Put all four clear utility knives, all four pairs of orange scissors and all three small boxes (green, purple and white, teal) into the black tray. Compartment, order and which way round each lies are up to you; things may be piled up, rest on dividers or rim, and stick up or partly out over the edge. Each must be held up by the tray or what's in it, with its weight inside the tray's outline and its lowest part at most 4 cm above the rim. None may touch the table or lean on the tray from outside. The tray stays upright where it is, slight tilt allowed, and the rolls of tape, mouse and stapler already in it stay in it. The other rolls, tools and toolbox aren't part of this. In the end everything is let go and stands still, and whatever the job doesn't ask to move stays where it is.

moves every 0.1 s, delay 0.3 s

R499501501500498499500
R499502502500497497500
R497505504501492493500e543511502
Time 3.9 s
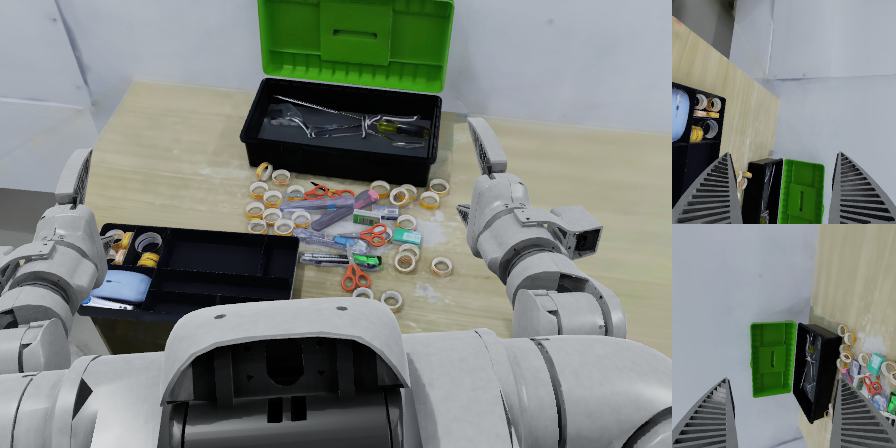C549 R542648412490533594501594467119e531659258 L415652400490536593494407536119e439660246

R495506505501488490500e559513505
R494509508501483485500
R491510510502480482500
R489512513503476478500
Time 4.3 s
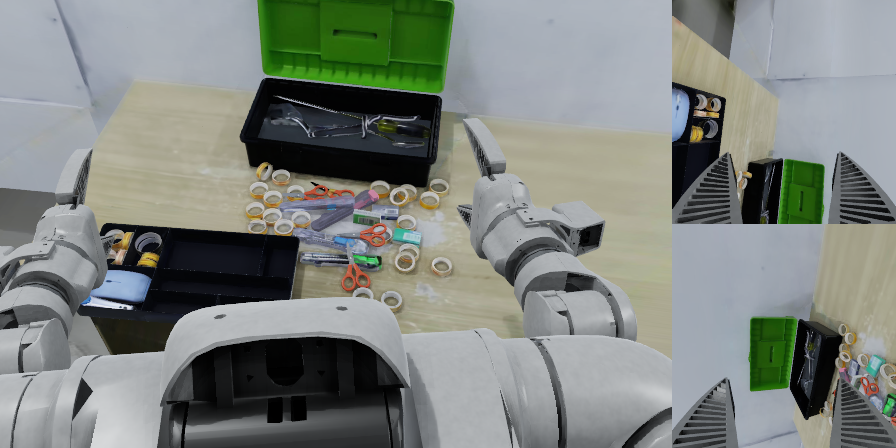C549 R542649413483534593511594468119e543662261 L415652400490536593494407536119e439660246

R489514513503473477500e589490535
R489514514503471475500e590479543
R489517513503471474500
R490515514504471474500
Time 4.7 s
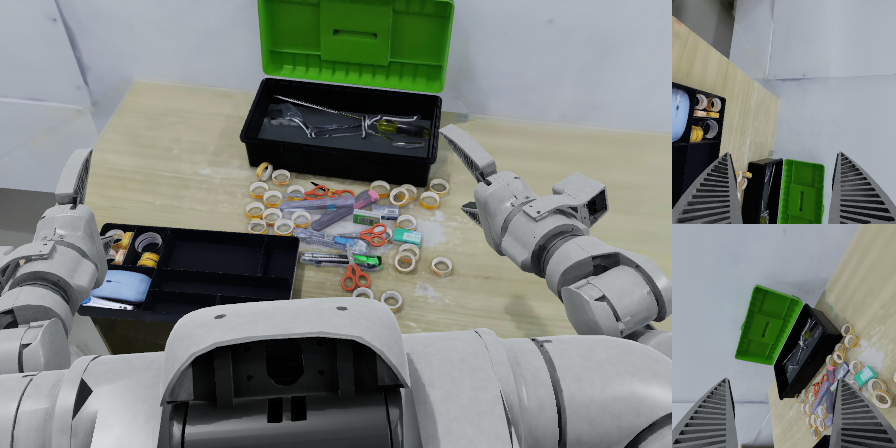C549 R539654417464538585544588480119e570662272 L415652400490536593494407536119e439660246

R492513514503471474500
R493512515503471474500
R494512516504471474500
R495511517504472474500
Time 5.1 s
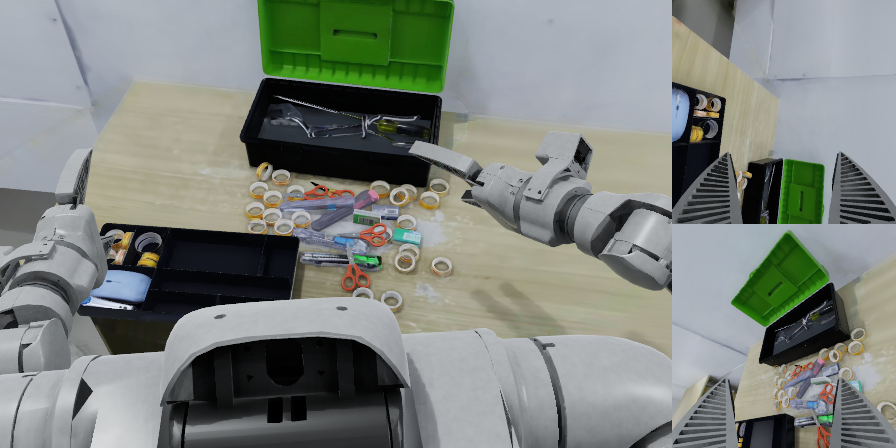C549 R534661422448551569574567507119e597651293 L415652400490536593494407536119e439660246

R497507518504472475500
R500502521506472475500e510444566
R502495525507473475500e494459569
R499492527508472475500e481471571
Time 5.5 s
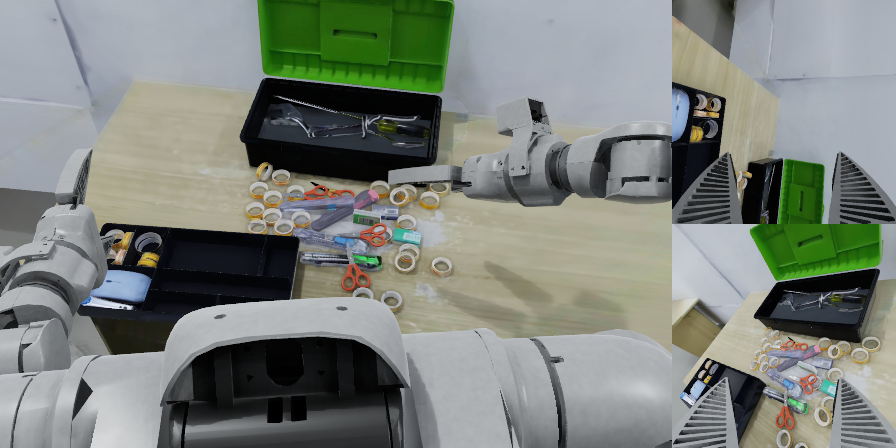C549 R528672424443569546582539543119e607636318 L415652400490536593494407536119e439660246

R494493527507469474500e474470571
R490492527507467473500e473462567
R489492528507465472500e472454562
R490492529507465471500e470451556
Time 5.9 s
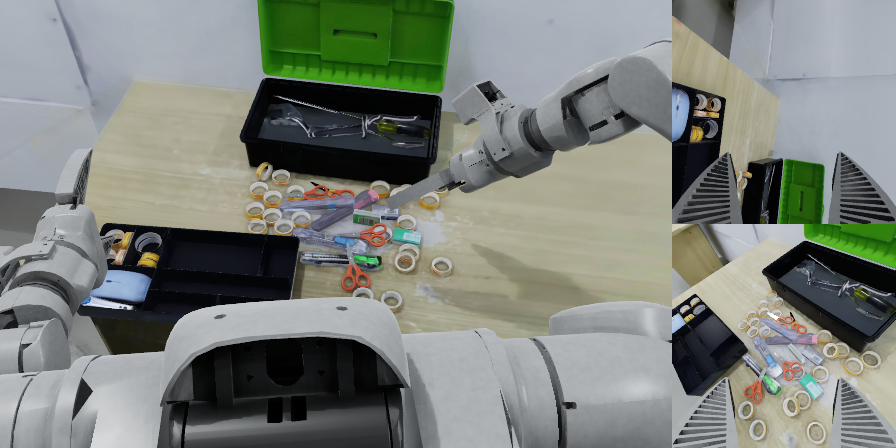C549 R528680429453583530569513571119e605623340 L415652400490536593494407536119e439660246

R489491530507464471500e467450552
R489490528507467473500e467454544
R488489526507470477500e468459535
R486489521506478484500
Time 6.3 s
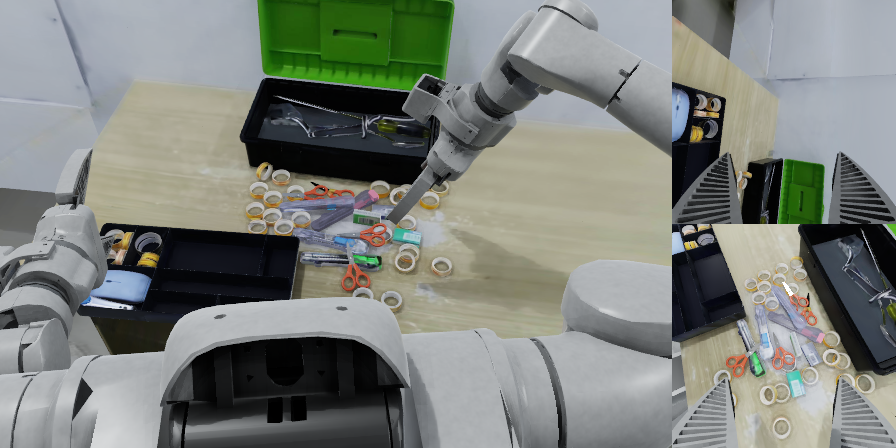C549 R526686434473595518537493593119e596612357 L415652400490536593494407536119e439660246

R489495515504484488500
R493499509502488491500
R494500506501491494500
R496499504500494496500e492484506
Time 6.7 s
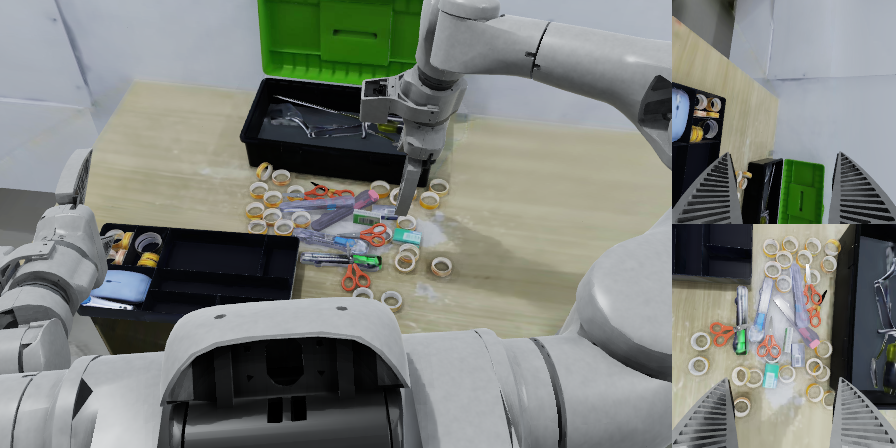C549 R523685441494598518502482598119e586601368 L415652400490536593494407536119e439660246

R498500502500496497500e494483504
R497493507502498499500
R498495504
hold
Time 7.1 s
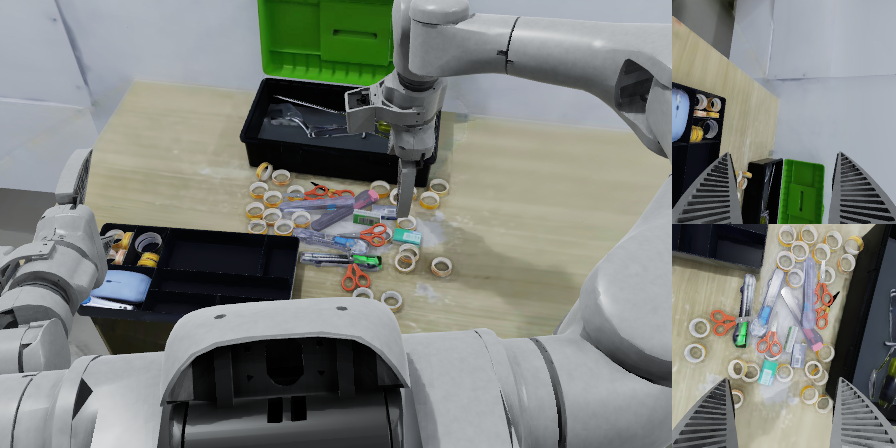C549 R522687441499598518491482598119e582597371 L415652400490536593494407536119e439660246

hold
hold
hold
hold
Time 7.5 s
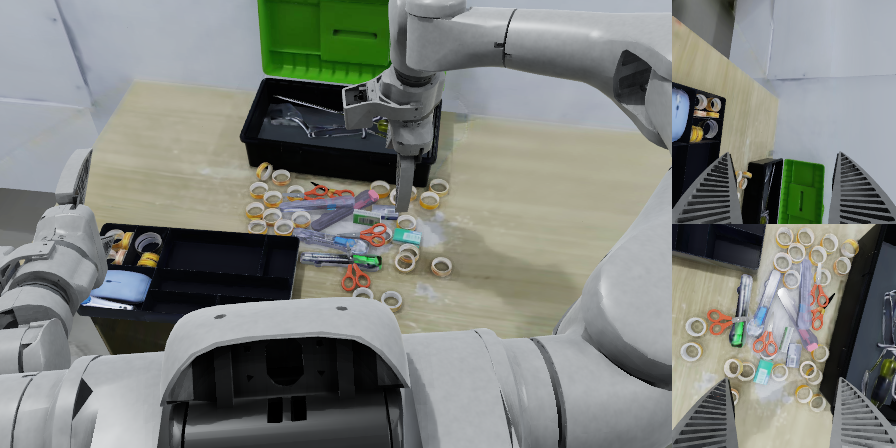C549 R521686442499598519491481598119e580595372 L415652400490536593494407536119e439660246

R497504502499502500500
R493508504497504501500
R487516506495508501460
R482522506493511502460
R479527506492512502460
R479530506491513501460e452513512
R481529504492511500460e454511509
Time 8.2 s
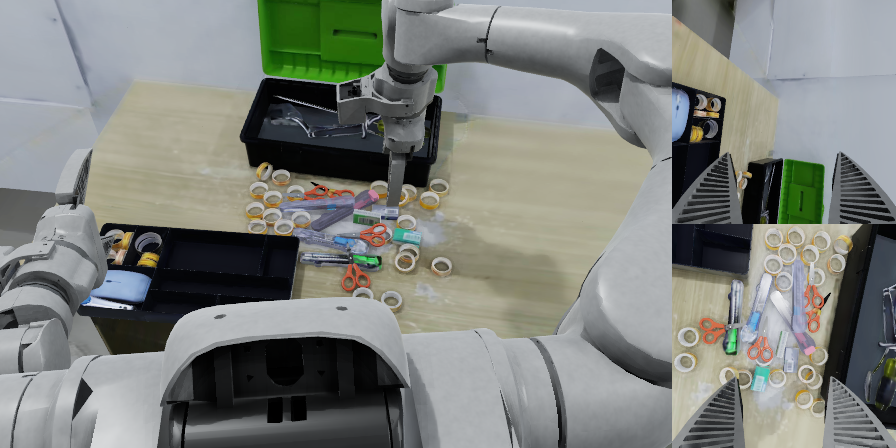C549 R517690446499599514501486599075e572598375 L415652400490536593494407536119e439660246

R483523507496507500482
R489519502497503500500
R495516497
R498509497
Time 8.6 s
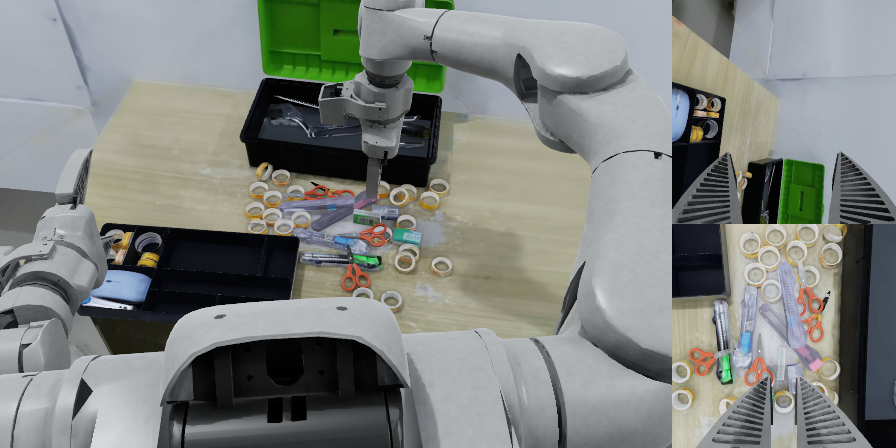C549 R511700449499600505517495598026e557603379 L415652400490536593494407536119e439660246

R500504497
R500502498
R501501499
hold
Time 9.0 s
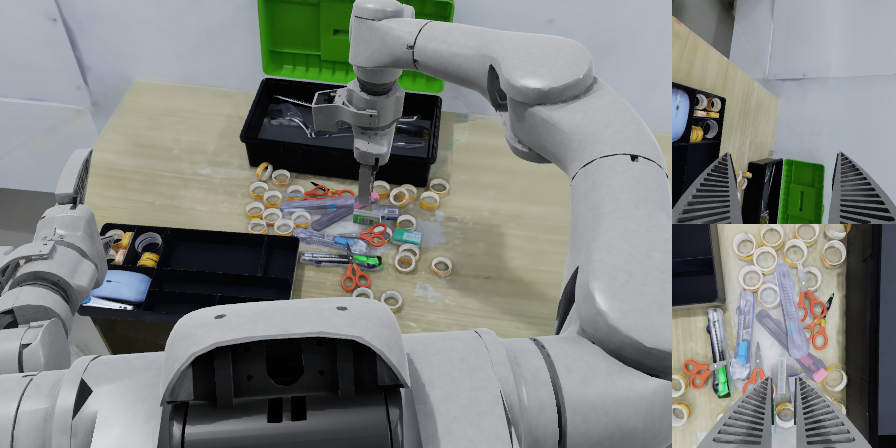C549 R510704449499600503517497598025e552606379 L415652400490536593494407536119e439660246

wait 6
R500504499500501501500
R500508499
R499513499
R498516498501501501500
R497516499
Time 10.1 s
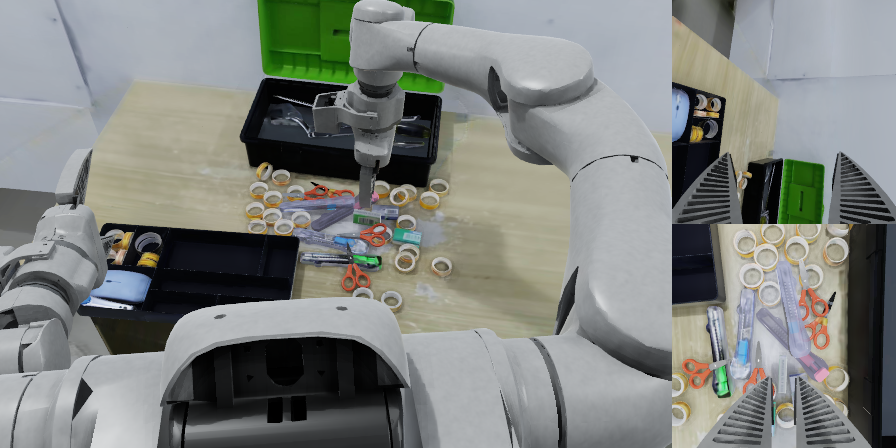C549 R510706448499600503518498598025e553607378 L415652400490536593494407536119e439660246

R499515499
R499511500
R497508501
R497506501
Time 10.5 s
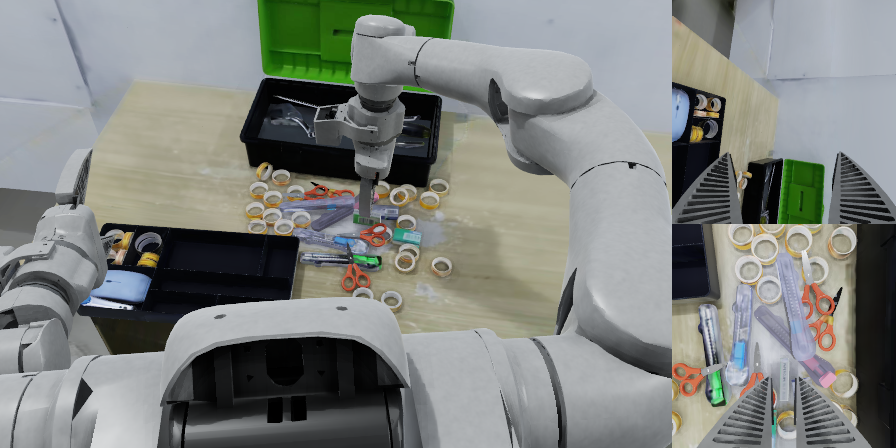C549 R511712448499600503519497598025e553610378 L415652400490536593494407536119e439660246

R497504502e497497501
R497502502e497496501
R497497505
R497498503501500501495
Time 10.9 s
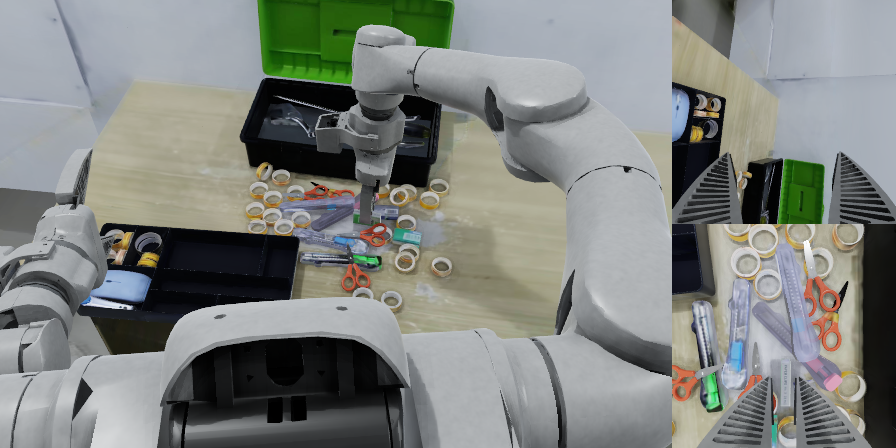C549 R511716447499600502519498598025e552612377 L415652400490536593494407536119e439660246

R498498503500500501495
R497498502500500501494
R498498501500500500494
R498499501500500500494
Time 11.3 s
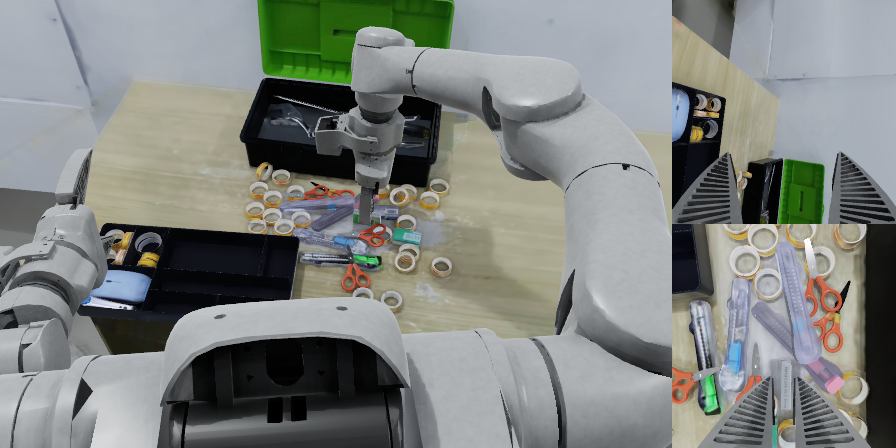C549 R511716448498600503519497598021e552611377 L415652400490536593494407536119e439660246

R499499501500500500494
R500499501500500500495
hold
hold
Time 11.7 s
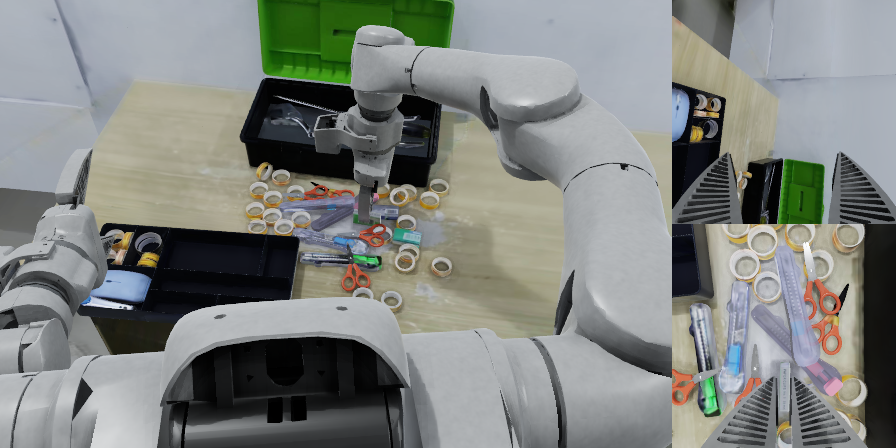C549 R510715448498600503519497598012e551611377 L415652400490536593494407536119e439660246

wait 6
R501495500
R501490500
R501482499
R502476499
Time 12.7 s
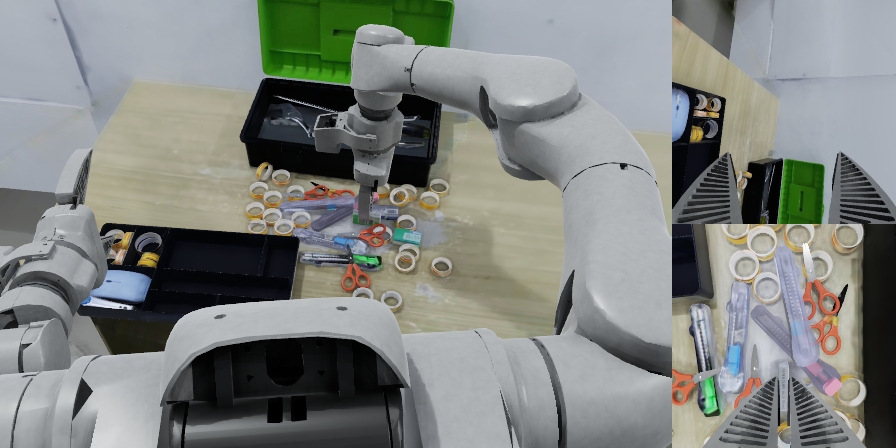C549 R510715448498600503518497598010e552610378 L415652400490536593494407536119e439660246

R499473496
R496473494
R485479485
R476484477500499500500
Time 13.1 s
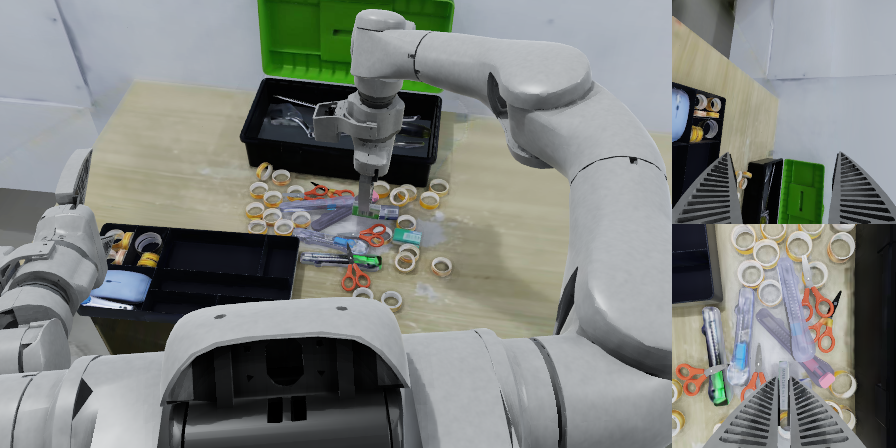C549 R509707448498600503518497598010e553606378 L415652400490536593494407536119e439660246

R468492468500498500500
R463497464500498500500
R459500458500497500500e488497501
R455502453499497500500e483499501
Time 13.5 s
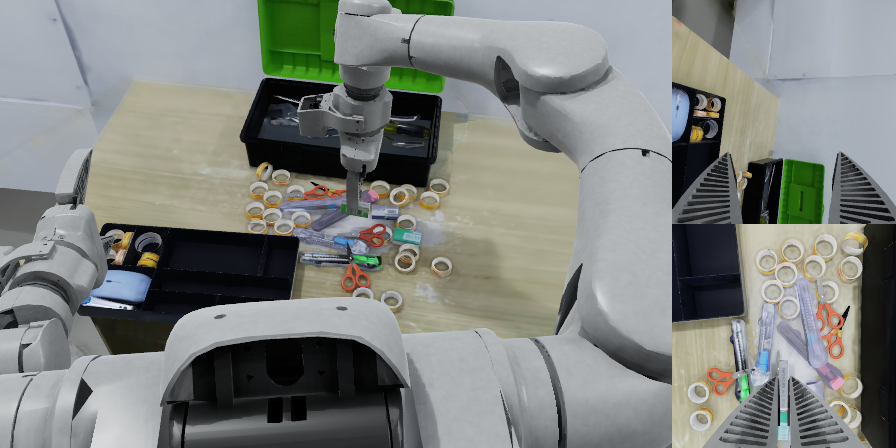C549 R501700439498600503517497599010e554602379 L415652400490536593494407536119e439660246

R456499456500497500500
R456500456500497500500
R463506456499497499500
R465504464500497499500
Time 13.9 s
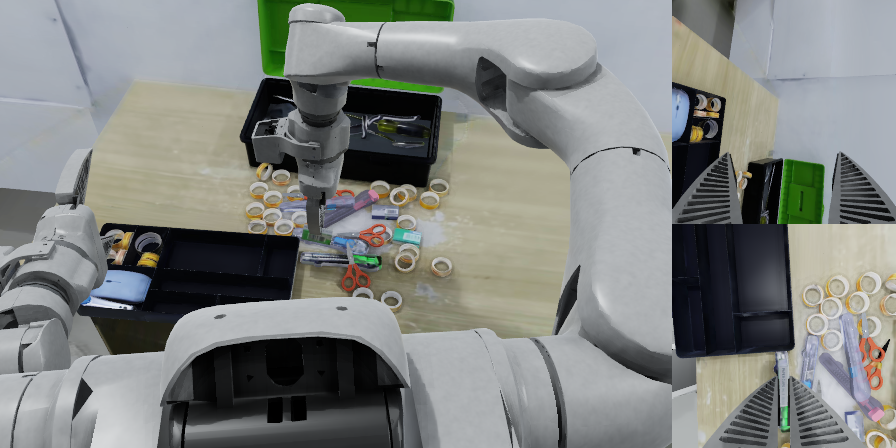C549 R483699423497600503513497599010e548601379 L415652400490536593494407536119e439660246

R474504477500497499500
R481505483
R490505490
R497505495
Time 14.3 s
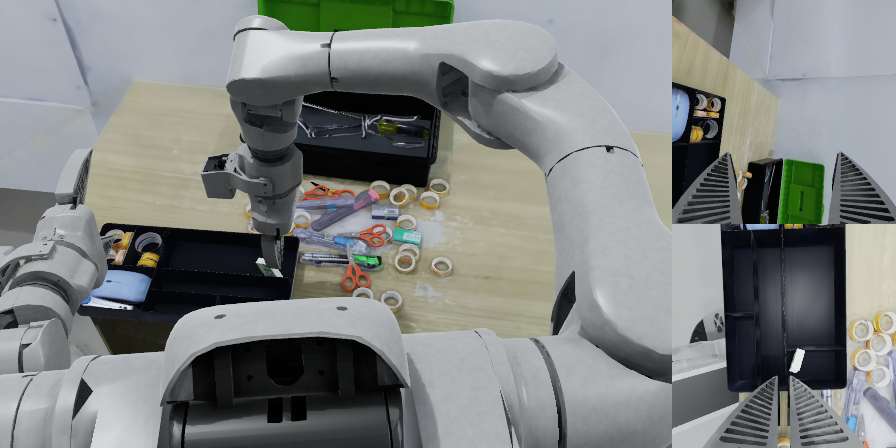C549 R469701408498600501510499600010e539601379 L415652400490536593494407536119e439660246

R501504499e501492501
R501502498e502491501
R497496504
R498498502
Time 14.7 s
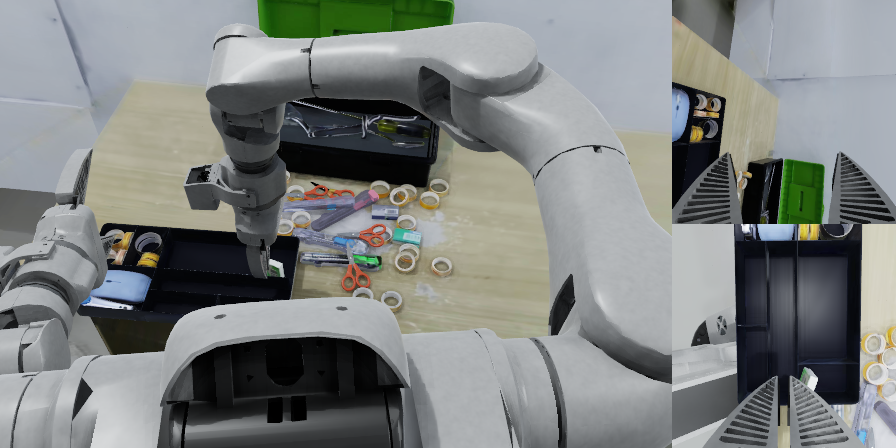C549 R468704404499600500509500600010e536601379 L415652400490536593494407536119e439660246

hold
hold
hold
hold
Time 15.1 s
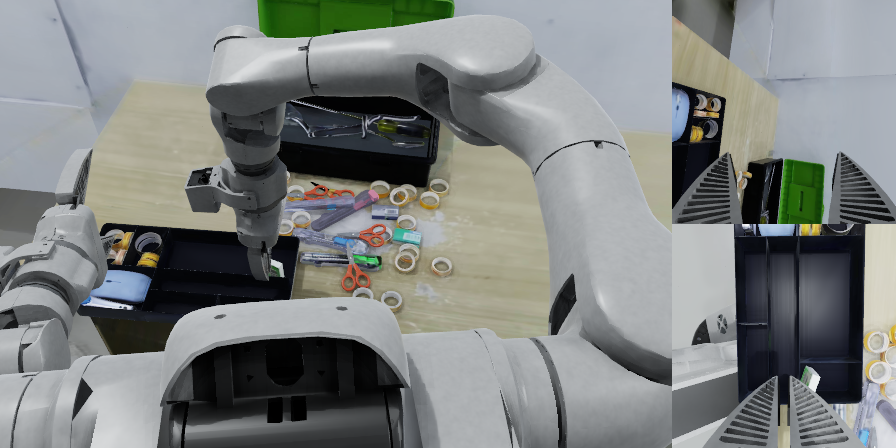C549 R467703405498600501509499600010e536599379 L415652400490536593494407536119e439660246

R501500503500503501520
R502500505500505501520
R507501510500510499512
R508502513500514499500e497498500
R508504515500515500500e497497500
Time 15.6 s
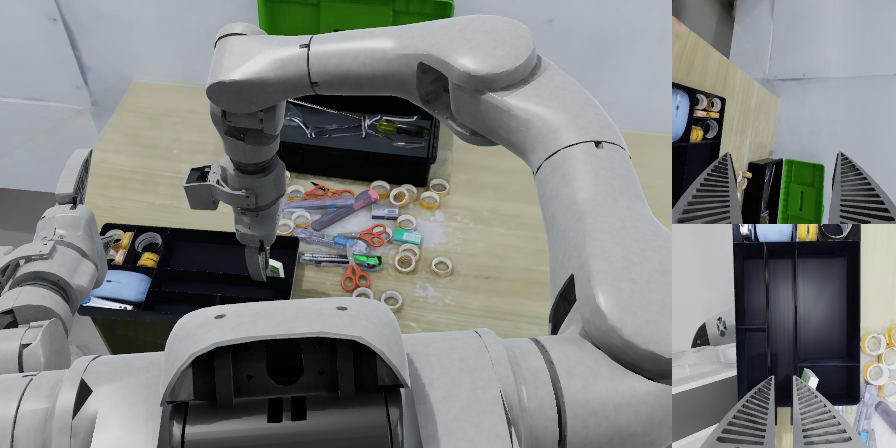C549 R466703406497600502512498599027e536599379 L415652400490536593494407536119e439660246

R506502521502515500500
R505506515501511500500
R504510507499508499500
R502510502499504499500e498493500
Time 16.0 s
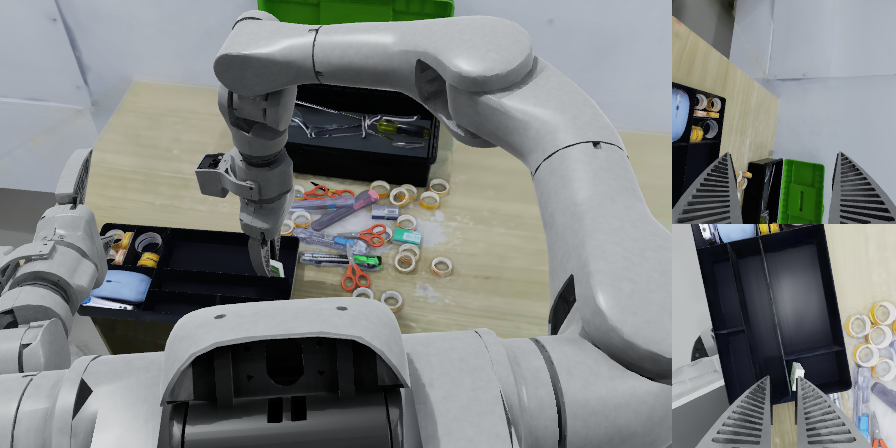C549 R469703413497600503532498595028e535600379 L415652400490536593494407536119e439660246

R502509499e500488501
R497503504
R498505501
R500506499
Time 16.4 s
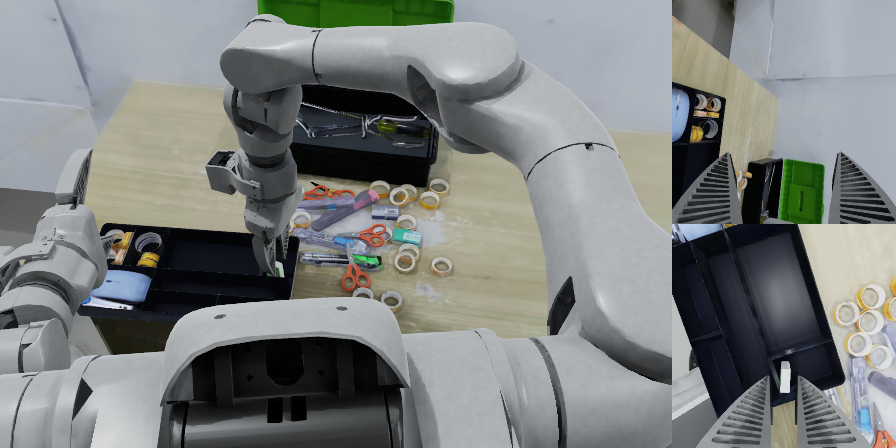C549 R471707414499600502539498592028e534601378 L415652400490536593494407536119e439660246

R501507499e500489501
R501505499e500485501
R496497504
R498498502501500501495
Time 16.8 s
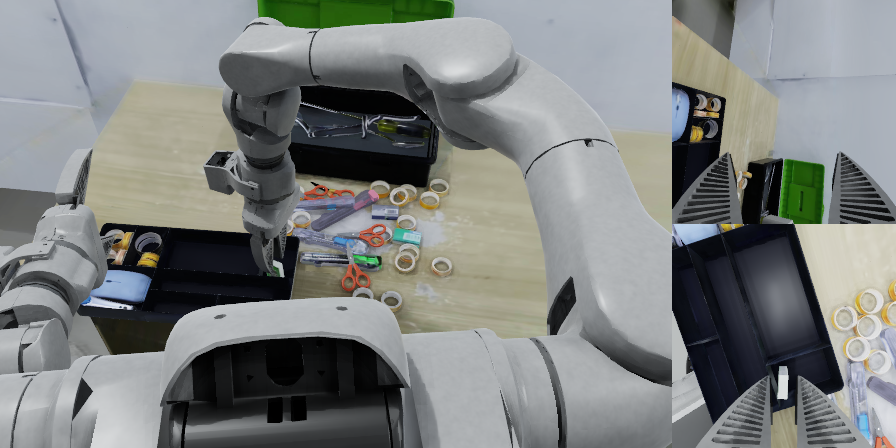C549 R471711413499600502539499592028e533598378 L415652400490536593494407536119e439660246

R500501499500500500495
R501501500500500500495
R501501500500500500495
R502501500500500500495
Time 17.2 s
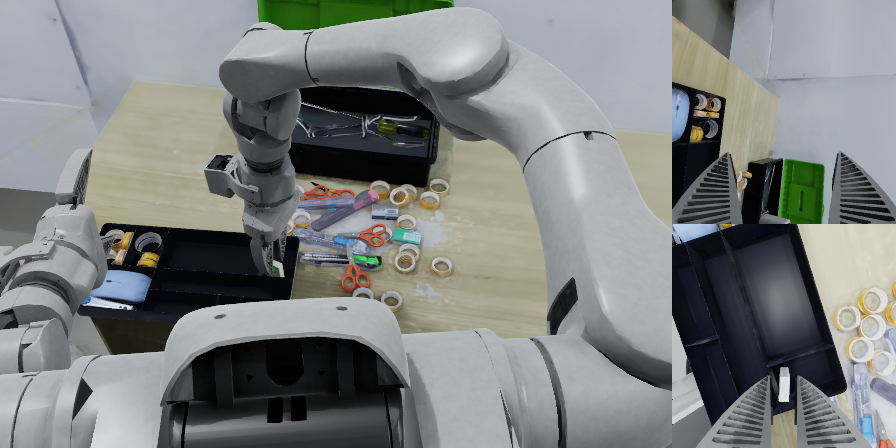C549 R470710414498600503539498592024e533596378 L415652400490536593494407536119e439660246

R501501500500500500495
R501500500500500500495
R500500500500500500495
R500500500500500500495
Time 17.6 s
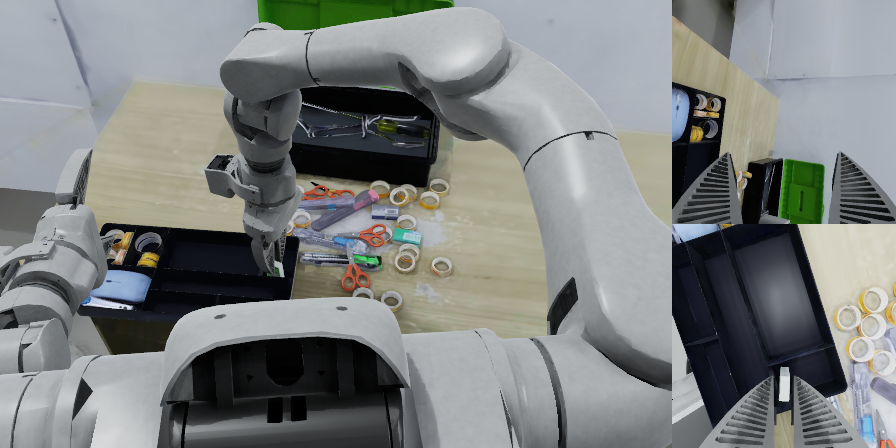C549 R470710414498600503539498592018e533596378 L415652400490536593494407536119e439660246

R500500501500500500495
R500500501500500500495
R500500500500500500495
R500500499500500500495
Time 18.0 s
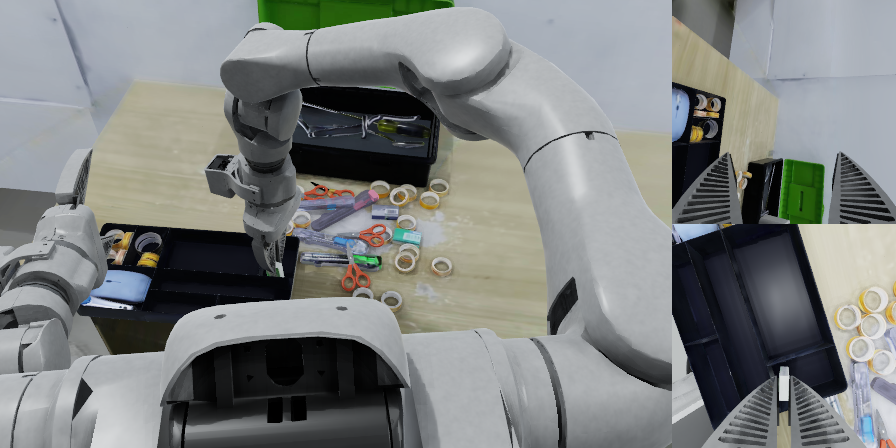C549 R470710414498600503539498592009e533596379 L415652400490536593494407536119e439660246

R500500499500500500495
R499500499500500500495
R499500500500500500495
R500500500500500500495
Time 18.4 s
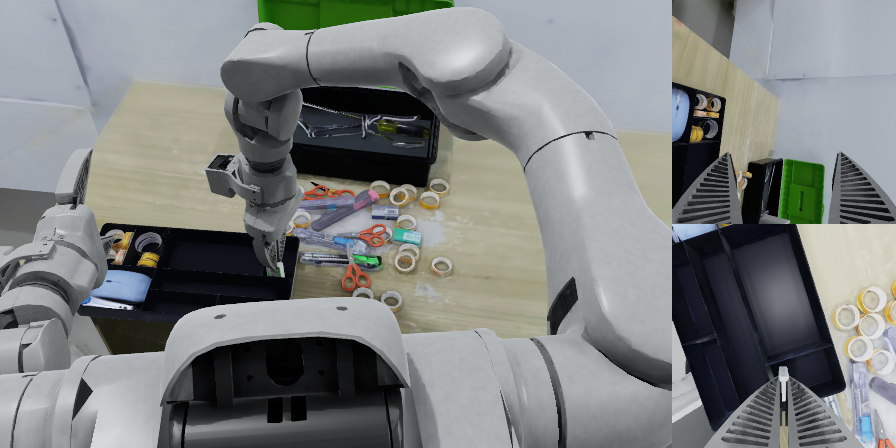C549 R470710414498600503539498592005e533596379 L415652400490536593494407536119e439660246

R500500500500500500508
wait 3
R500495500
R500491500
R501482499
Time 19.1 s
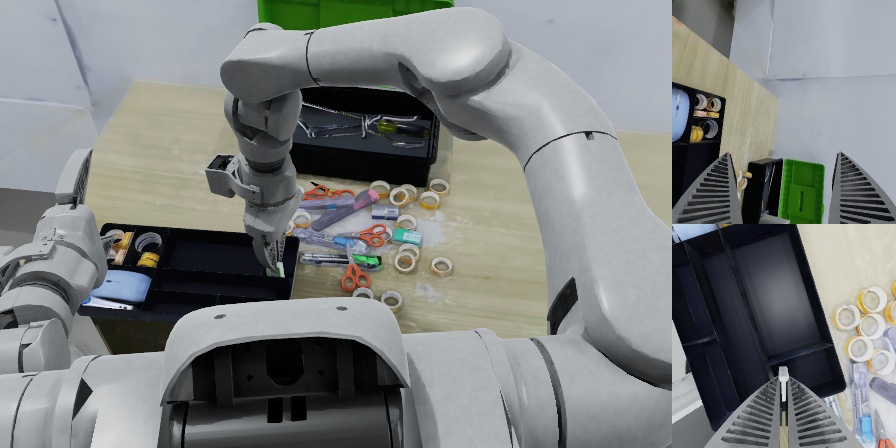C549 R470710415498600503539498592005e533595379 L415652400490536593494407536119e439660246

R501476499e501474500
R502475498500497500500e501468500
R498474498501494500500
R499482492501490500500
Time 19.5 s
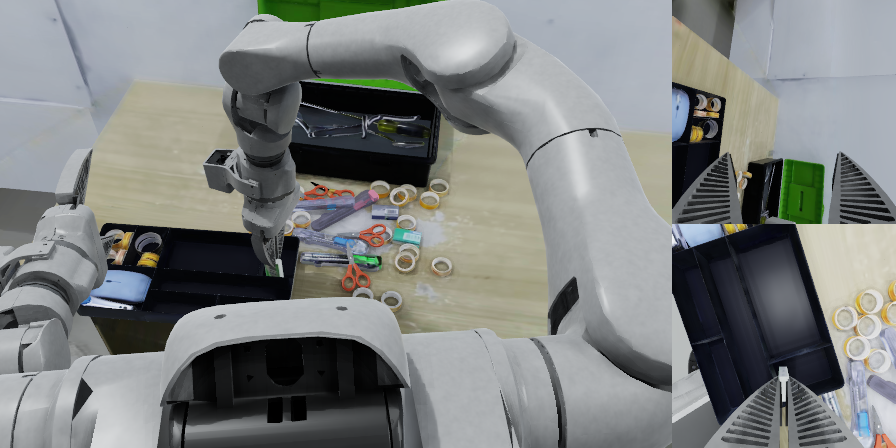C549 R471705413498600502539499592005e534591379 L415652400490536593494407536119e439660246

R501490488500488499500
R499497485500486499500e501481498
R498501485500486500500e500481498
R498502488500488500500
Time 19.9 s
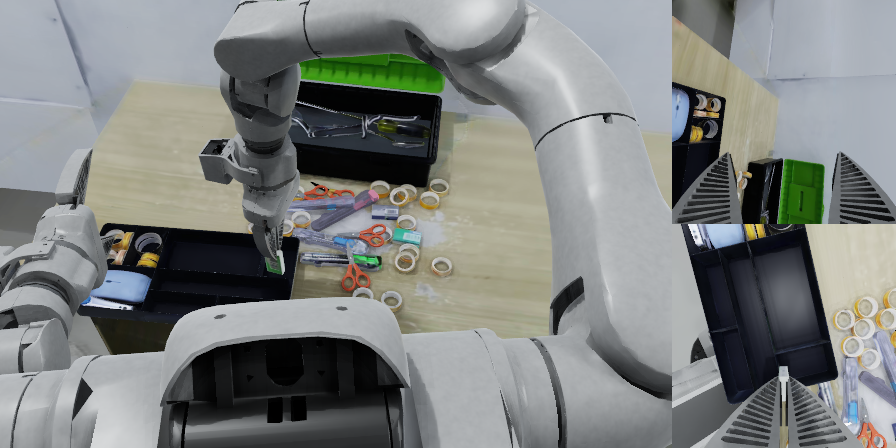C549 R471698410499600502527498596005e535582378 L415652400490536593494407536119e439660246

R499503491500490500500
R500505495500494500500
R500504497
R501502500
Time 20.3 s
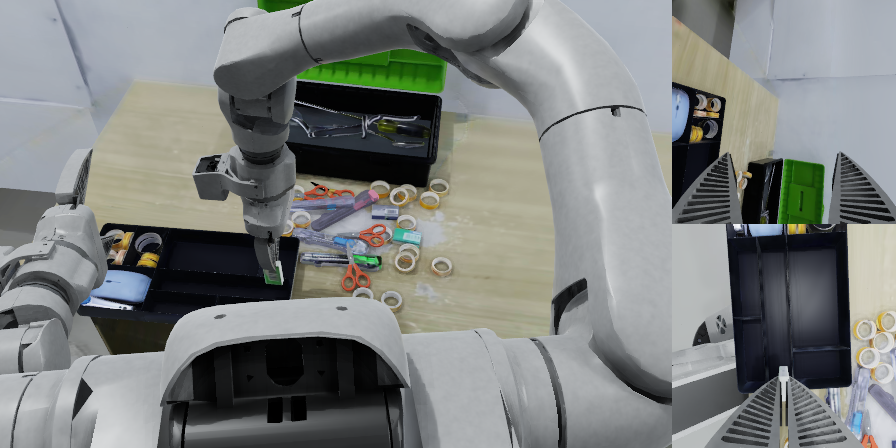C549 R470699405499600502511498599005e535578378 L415652400490536593494407536119e439660246

R502502500
R502501500
hold
hold
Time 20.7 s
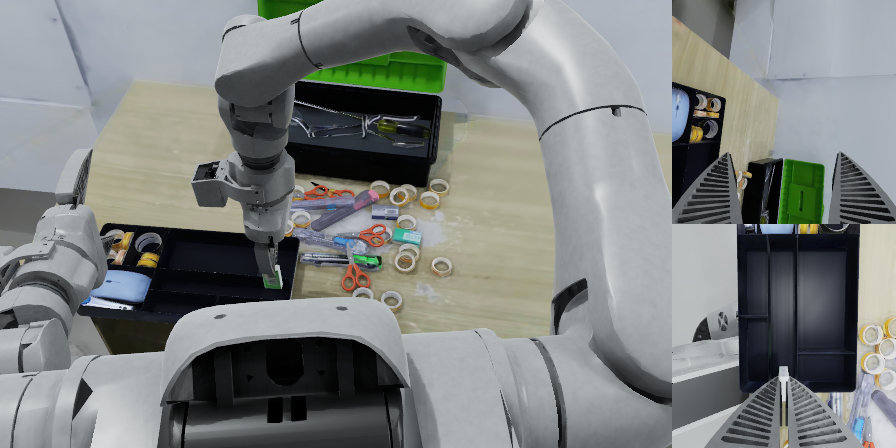C549 R470700405498600501509499600005e536579378 L415652400490536593494407536119e439660246

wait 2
R500505500
R500510500
R500516501
R500520501
R499518500
R499514500
R499508500500500499523
